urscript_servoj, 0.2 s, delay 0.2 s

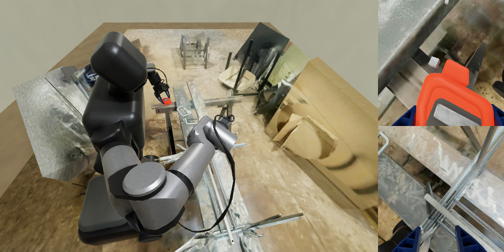R joints -110 -91 96 -118 56 -47 93, 372 -125 214, 22 53 -82, 64 -71 -29, 31. L joints 40 60 33 -98 -79 -70 -10, 194 476 6, 33 -37 -87, -75 -66 0, 65. Camera 181 -560 831, 13 65 -74, 98 -19 0
servoj([-1.9179, -1.5946, 1.6725, -2.0613, 0.9835, -0.8135, 1.6203]) # right
rq_move(177) # right
servoj([0.6993, 1.0503, 0.5792, -1.7120, -1.3776, -1.2153, -0.1792]) # left
rq_move(93) # left

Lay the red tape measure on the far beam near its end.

rq_move(174) # right
servoj([0.7152, 1.0706, 0.5744, -1.7126, -1.3499, -1.1973, -0.1727]) # left
rq_move(195) # left
